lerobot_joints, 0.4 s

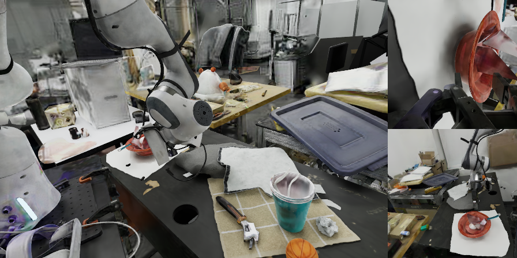R joints -42 32 31 -134 43 128 -62, 412 98 76, -17 80 -57, -11 56 82, 44. Camera 205 -639 480, 41 81 -43, 87 -49 -9
{"j1.pos": -42.4, "j2.pos": 32.1, "j3.pos": 30.9, "j4.pos": -134.1, "j5.pos": 42.9, "j6.pos": 127.7, "j7.pos": -62.1, "grip.pos": 50}

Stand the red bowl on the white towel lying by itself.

{"j1.pos": -44.1, "j2.pos": 26.4, "j3.pos": 30.8, "j4.pos": -134.3, "j5.pos": 42.2, "j6.pos": 122.6, "j7.pos": -60.4, "grip.pos": 50}
